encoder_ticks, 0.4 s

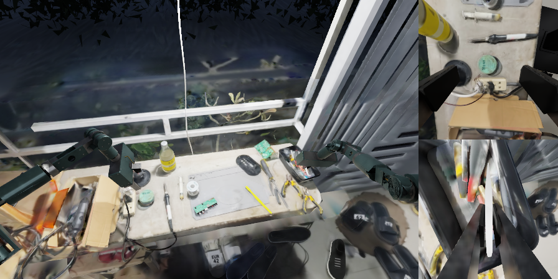R joints -39 74 86 -7 23 41 -19, 740 -501 63, 34 -3 -94, -8 -100 0, 9. L joints -120 -68 136 -84 -46 80 41, 587 307 177, 6 -25 -97, -98 -21 0, 80. Torso joints 131. Base. Camera 107 1 897, 71 0 -71, 0 -100 0
1609,2885,3023,1970,2310,2510,1836,9,686,1280,3591,1096,1529,2954,2510,80,131,0,0,2048

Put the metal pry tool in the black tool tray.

1602,2889,3092,1966,2247,2507,1830,24,681,1284,3590,1082,1525,2967,2502,79,126,0,0,2048
